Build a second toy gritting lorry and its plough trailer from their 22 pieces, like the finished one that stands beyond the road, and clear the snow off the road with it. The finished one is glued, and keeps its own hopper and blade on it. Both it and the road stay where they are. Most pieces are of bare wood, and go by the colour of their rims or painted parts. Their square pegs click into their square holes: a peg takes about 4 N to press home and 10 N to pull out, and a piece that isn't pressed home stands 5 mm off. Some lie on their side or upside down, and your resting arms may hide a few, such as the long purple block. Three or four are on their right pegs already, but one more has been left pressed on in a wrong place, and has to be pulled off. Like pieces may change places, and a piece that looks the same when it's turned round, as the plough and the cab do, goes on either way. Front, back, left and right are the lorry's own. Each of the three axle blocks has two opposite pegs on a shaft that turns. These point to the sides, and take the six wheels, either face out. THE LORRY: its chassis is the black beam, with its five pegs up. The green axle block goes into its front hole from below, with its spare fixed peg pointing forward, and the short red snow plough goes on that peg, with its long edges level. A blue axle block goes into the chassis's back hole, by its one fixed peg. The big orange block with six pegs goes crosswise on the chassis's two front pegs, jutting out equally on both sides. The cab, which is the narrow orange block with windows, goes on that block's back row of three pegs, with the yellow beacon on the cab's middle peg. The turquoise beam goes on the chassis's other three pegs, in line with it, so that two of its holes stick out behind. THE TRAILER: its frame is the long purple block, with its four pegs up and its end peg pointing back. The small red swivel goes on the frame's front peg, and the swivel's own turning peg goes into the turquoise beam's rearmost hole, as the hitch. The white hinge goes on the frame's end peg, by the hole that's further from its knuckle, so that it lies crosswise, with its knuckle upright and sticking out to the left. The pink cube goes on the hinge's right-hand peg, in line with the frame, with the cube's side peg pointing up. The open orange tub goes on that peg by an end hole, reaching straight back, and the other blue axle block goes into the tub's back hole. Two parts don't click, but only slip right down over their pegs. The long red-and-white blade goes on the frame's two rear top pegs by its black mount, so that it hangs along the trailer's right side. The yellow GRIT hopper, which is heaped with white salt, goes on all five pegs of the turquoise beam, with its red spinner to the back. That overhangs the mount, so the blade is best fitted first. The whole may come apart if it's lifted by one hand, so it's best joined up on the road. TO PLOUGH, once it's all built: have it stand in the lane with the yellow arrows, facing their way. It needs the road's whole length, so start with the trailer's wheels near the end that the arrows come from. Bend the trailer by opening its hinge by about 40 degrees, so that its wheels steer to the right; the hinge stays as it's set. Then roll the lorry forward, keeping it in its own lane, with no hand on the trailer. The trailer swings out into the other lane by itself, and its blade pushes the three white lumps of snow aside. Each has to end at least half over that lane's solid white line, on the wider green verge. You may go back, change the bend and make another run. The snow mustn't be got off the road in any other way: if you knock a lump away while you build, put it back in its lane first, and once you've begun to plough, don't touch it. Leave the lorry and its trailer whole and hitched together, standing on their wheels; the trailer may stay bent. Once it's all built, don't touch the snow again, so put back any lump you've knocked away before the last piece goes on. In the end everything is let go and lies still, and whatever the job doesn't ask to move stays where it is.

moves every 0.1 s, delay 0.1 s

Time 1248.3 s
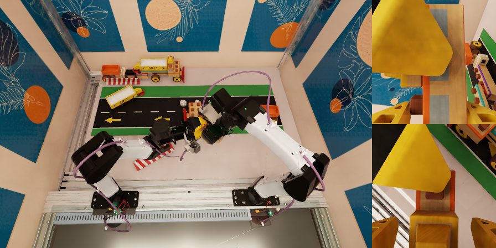C560 R526682347471593521569505572066 L522682354596498526506599488043

R500494502504502501500
R500494502504502501500
R501494502504502501500
R501495501503502501500
R501497501
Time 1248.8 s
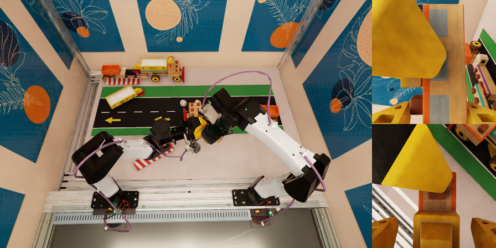C560 R525681347470593523570505571066 L522682354596498526506599488043

hold
hold
hold
R501499501501500500460
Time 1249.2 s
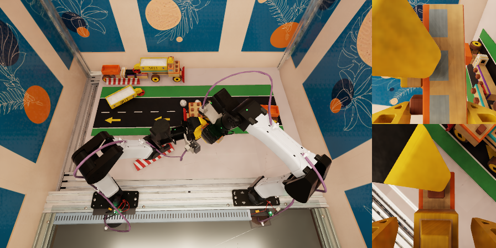C560 R525680347470592524570504571066 L522682354596498526506599488043

R501499501501500500460
R501500500501500500460
R500500500500500500469
R500500499500500500470
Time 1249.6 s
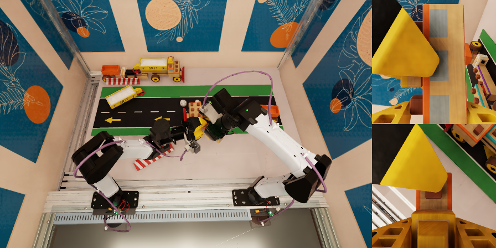C560 R526681347471592525571503571031 L522682354597498526506599488043

R500499499500499500470
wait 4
L499500500500500500535
L499500500500500500535
L499500500500500500530
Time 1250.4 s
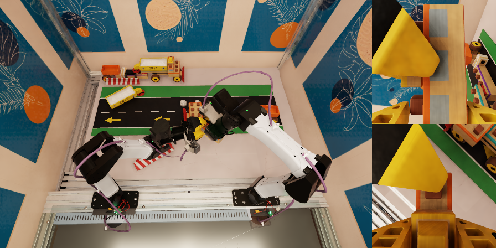C560 R526681347471592525571503571031 L522682354597497526506599488075

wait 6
L494502497
L488502496
L480502493
L474502488
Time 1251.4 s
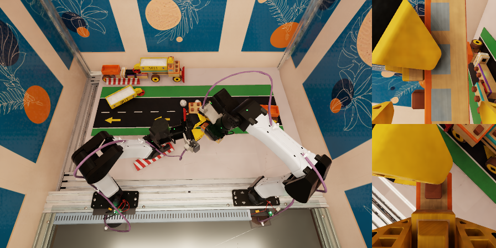C560 R526681347471592525570503571031 L520683355596498527505599487076

L469499484
L468497483
L470497483
L475496483
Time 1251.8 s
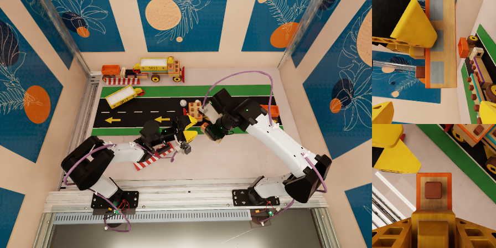C560 R526680347471592525570503571031 L510683353596498528506599488076

R497499509501505500490 L479486479
R495499518501509500490 L480478476
R491499531501514500490 L479475471498502502500
R488503541501519499490 L478482470495501504500
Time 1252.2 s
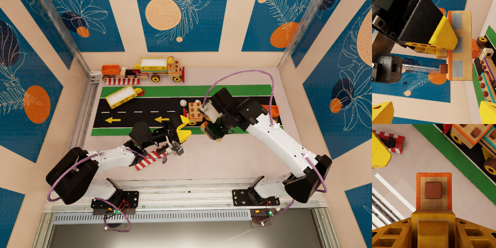C560 R525678349471592527573503569031 L504670347596490527512599495076

R489508539500518499490 L483500477492501506500
R490510543501521499490 L485512479490501508500
R490508549502523500490 L486517480489501509500
R490506548503522501490 L487516482491501508500
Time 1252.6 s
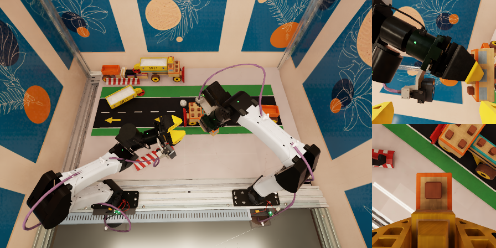C560 R522679358478593530582501557031 L498662340596490526512599495076

R491509551504523501490 L487514482492501507500
R492511552504525501490 L488517484492501507500
R493510549504523501490 L490519486492500507500
R493513551505524502490 L491518487493500506500
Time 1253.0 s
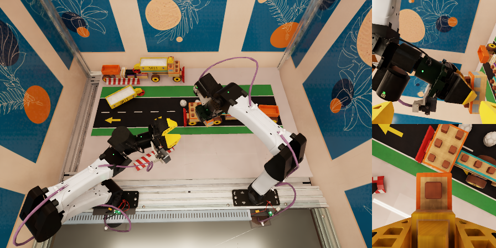C560 R519681370484592536591500541031 L494658335596490526512599494076

R494516552505525502490 L493520490493500506500
R495515548505522501490 L495521492493500506500
R496517548506522501490 L497521494493500506500
R498518544506521501490 L498521495494500505500
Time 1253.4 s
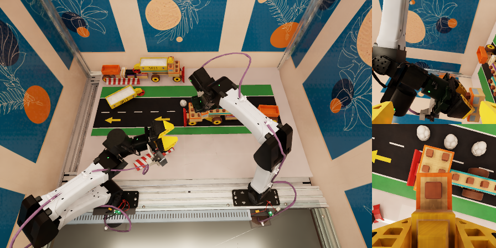C560 R517684381490591541597500525031 L492658333596492526510599493076

R498517542506520502490 L498520496494500505500
R499520536505516501490 L498518496495500504500
R500522530504513501490 L498518496495500504500
R501522524503510501490 L499518497495500504500
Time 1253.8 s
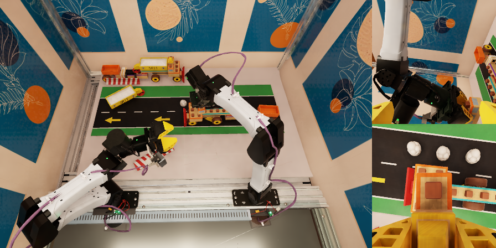C560 R516686388494589545599500513031 L492658333596493526510599492076

R502522521502509500490 L499518497495500504500
R503526518501508499490 L499518497495500504500
R503530515500507498490 L499517497495500504500
R504532513499506498490 L499517497496500504500
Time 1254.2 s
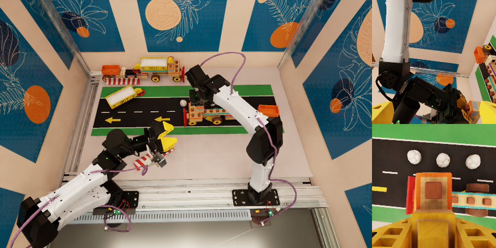C560 R515687390494588547599502510031 L492659333596493526509599492076

R504530512500505498490 L499517497496500504500
R504527513500505498490 L499516497496500504500
R504524513500505498490 L499516497496500504500
R504520513501505499490 L499516497496500504500
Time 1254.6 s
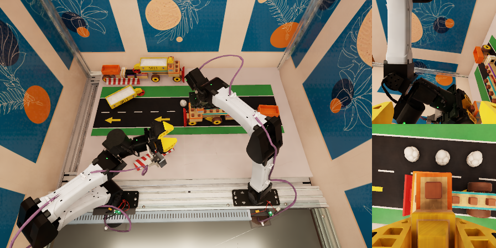C560 R515690390494588547600502510031 L492659333596494526509599491076

R504520512500505498490 L499515497496500503500
R505521511500505498490 L499515497496500503500
R505519511500505498490 L499515497496500503500
R505519511500505498490 L499515497497500503500
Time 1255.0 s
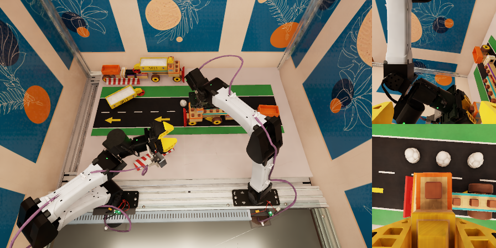C560 R515691391494588547600502510031 L492659333596494526509599491076

R505519510500505498490 L499515497497500503500
R505519510499505498490 L499515497496500503500
R505519510499505498490 L499515497497500503500
R505518510499505498490 L499515497497500503500
R505518510499505498490 L499515497497500503500
R505518510499505498490 L499515497497500503500
R505518510499505498490 L499515497497500503500
R505518510499505498490 L499513497497500503500
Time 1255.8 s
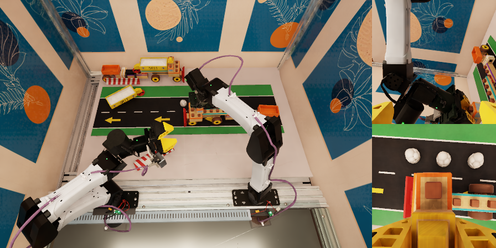C560 R515691391494588547600502509031 L491661333596495526508599490076

R504517509500505498490 L500509498498500502500
R503512506500503498490 L500505500
R501506503 L500504500
R500502502 L500503500
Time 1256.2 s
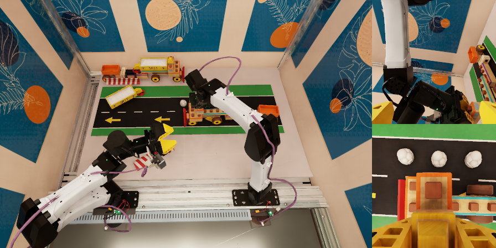C560 R516695393497588547600500506031 L491662332596496526507599489076

R500502502 L500503500
R500502502 L500503500
R500502502 L500503500
R500502501 L501503500
L501503499
L501503500
L500503500
L500503500
L500503500
L500503500
L500503500
L500503500
L500503500
L500503500
R500503501500501501490 L500503500
R499505502501502502490 L500503500
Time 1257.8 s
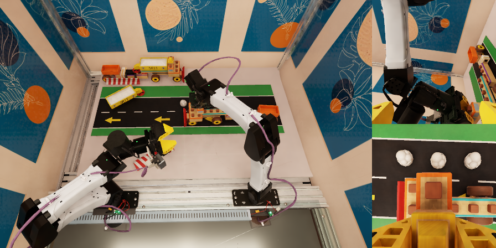C560 R516696393498588547600500505031 L491662332596496526507599489076

R499507502 L500502500
R499508502
R499503502
R499503502
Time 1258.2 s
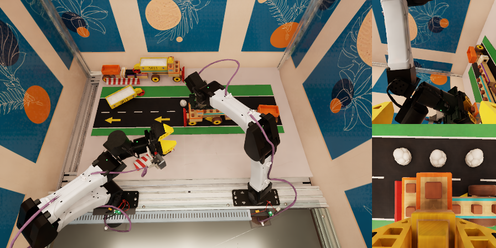C560 R516699393498588547600500504031 L491663332596497526507599488076

R499503502
R500502502
hold
R499496502
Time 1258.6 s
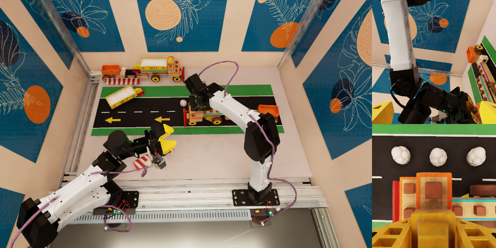C560 R516701393498588547600501504031 L491663332596497526506599488076

R500496501
R500496501
R500496501
R500496501
R500496501
R500496501
R500496501
R500496501
R500497501
R500497501
R500496500
R500497500
R500497500
R500497500
R500497500
R500497500
R500497500
R500497500
R500497500
R500497500
R500497500
R499497500
R499497500
R499499500
R499501500
R499503500
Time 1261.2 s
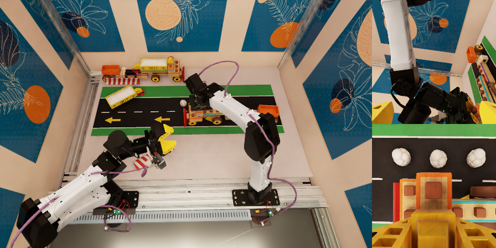C560 R516701394497588548600501503031 L491663332596497526506599488076

R499504500
R500505499
R500505499
R500505499
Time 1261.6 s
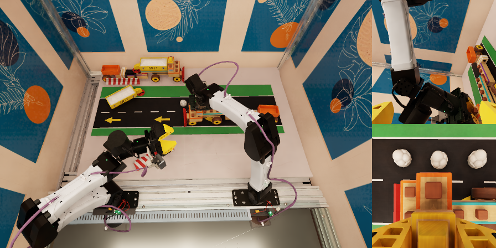C560 R516702394497587548600501503031 L491663332596497526506599488076

R500505499
R500505499
R500506499
R500505498
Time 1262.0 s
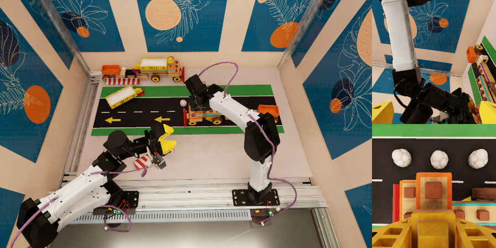C560 R516702395497587549600502503031 L491663332596497526506599488076

R501505497
R501505497
R501505496
R501505496
R501505497
R501505496
R501505496
R501505496
R501505496
R501505496
R503506492497499499490
R505506487495499498490
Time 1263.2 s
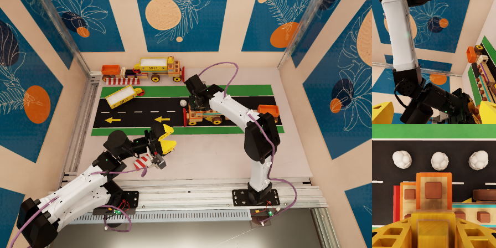C560 R516702395497587550600502503031 L491663332596497526506599488076

R506507485495499497490
R506508484494499497490
R510507489495499496490
R513506495496500496490
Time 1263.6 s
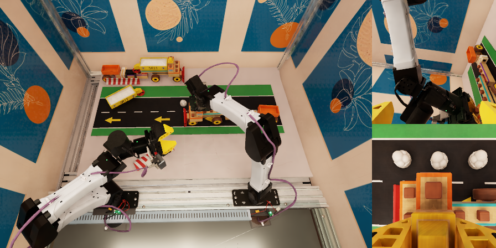C560 R516702394496587550600502503031 L491663332596497526506599488076

R509504500498500497490
R506501505499501498490
R498500505500499499490
R490499504500498501490
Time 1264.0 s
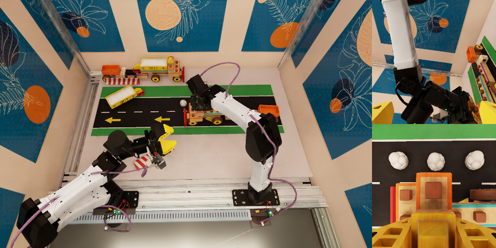C560 R518702395497587550600502502031 L491663332596497526506599488076

R486500499499497501490
R485501496498497501490
R488503493497497500490
R491505489496497500490
R497505490496498499490
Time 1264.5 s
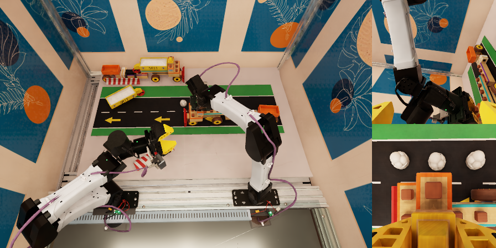C560 R517702395497587550600502503031 L491663332596497526506599488076

R503506491495499497490
R505505493496499497490
R507505496497500497490
R505503499498499497490
R502502500498499498490
R499502501
R496501501499499500490
R495502499498498500490
R494502497
R495503495497498499490
R497504494497498499490
R499504496497499499490
R500503497497499499490
R500504498
R498506497
R498506497
R498506497
R498506497
R498506497
R498506497
R498505497
R498505497
R498505497
R498505497
R498505497
R499505498
R499505498
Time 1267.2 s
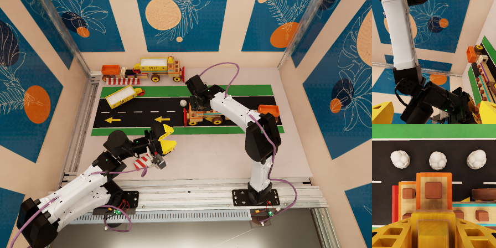C560 R517702395497587549600502503031 L491663332596497526506599488076

R500505498
R500505497
R500505497
R500497499499500500490
R500489500500500500490
R500484500
R499480500
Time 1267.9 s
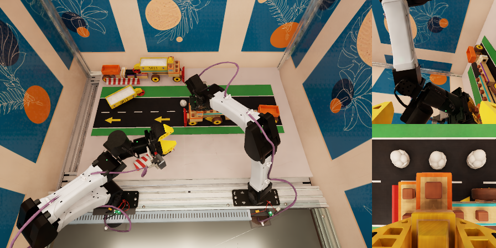C560 R517702394498588548600501503031 L491663332596497526506599488076

R499479501
R499482501
R499487501
R499490501
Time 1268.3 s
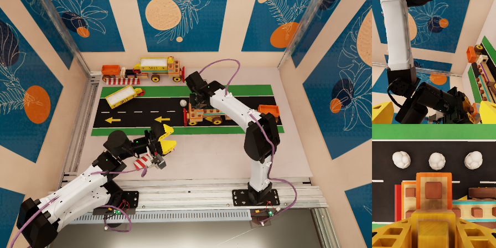C560 R517698394498588548600501503031 L491663332596497526506599488076

R498490502
R498490502502500502490
R498490503503500502490
R498490503503500502490
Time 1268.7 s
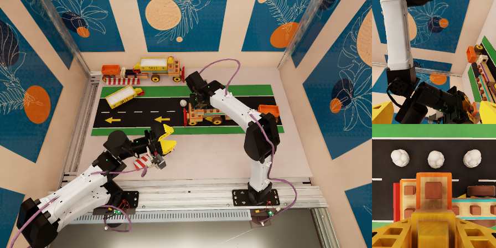C560 R517698394499588547600500503031 L491663332596497526506599488076

R497490503503500502490
R497490503503500502490
R498490504503500502490
R498490504503500502490
R498490504503500502490
R497490503503500502490
R497490503503500502490
R498491503503500502490
R498491503503500502490
R498491503503500502490
R498491503503500502490
R498491503503500502490
R498491503503500502490
R498491503503500502490
R498492503503500502490
R498492503502500502490
R498492503502500502490
R498492503
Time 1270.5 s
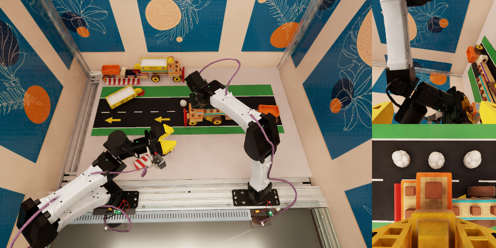C560 R517697394498588548600501503031 L491663332596497526506599488076

R499495501
R499497500
R499497500
R499500499
R499503498501499501490
R499506497500499500490
R500506497
